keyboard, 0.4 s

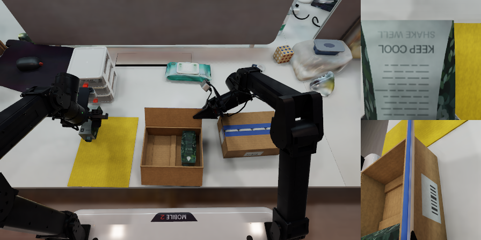R 61 602 367, -90 35 -28, 2 65 76, 4. L -321 625 350, -2 96 27, 100 2 0, 49. Camera 704, 0 86 50, 100 -1 0

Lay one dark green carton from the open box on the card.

R> x4 L> a1 f29 s1 x10
